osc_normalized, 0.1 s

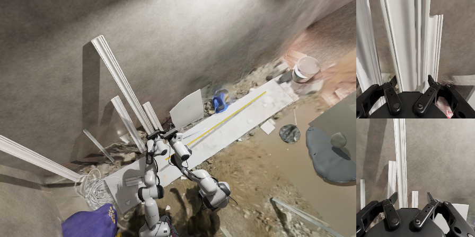R 635 -203 720, 98 -3 -21, -2 -100 3, 88. L 830 -119 256, 90 -3 -43, -3 -100 2, 88. Camera 0 -1 2371, 34 -19 -92, -55 -84 -3

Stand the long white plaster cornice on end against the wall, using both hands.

[0.000, 0.000, 0.000, 0.000, 0.000, 0.000, -1.00, -0.073, 0.009, 0.044, 0.000, 0.000, 0.000, -1.00]
